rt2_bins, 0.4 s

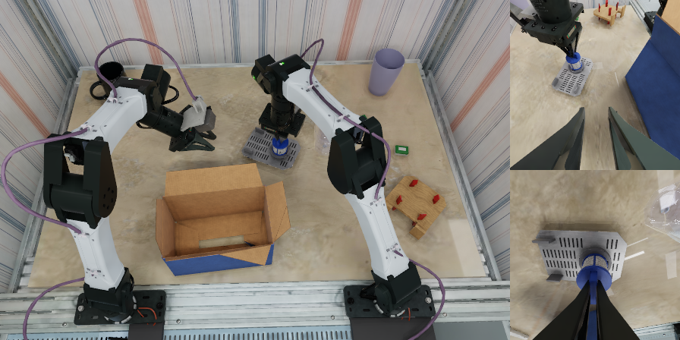R 408 -76 89, 0 -1 -100, -43 -90 1, 8. L 356 101 155, -7 -76 -64, -100 9 0, 29. Camera -169 -2 936, 50 0 -87, -2 -100 -1

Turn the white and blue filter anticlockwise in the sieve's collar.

0 133 131 117 130 123 125 255 128 128 128 128 128 128 172
